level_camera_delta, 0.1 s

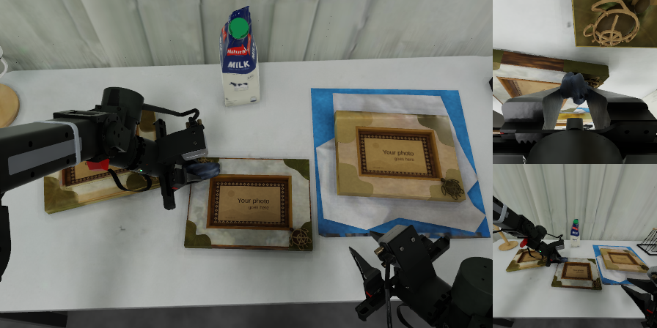R 174 612 156, -51 47 72, -81 1 -58, 42. L -105 663 308, 62 77 11, -19 1 98, 28. Camera 702, -2 90 44, 100 2 0

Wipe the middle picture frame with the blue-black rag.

R500500500500500500501 L498509459495500503472
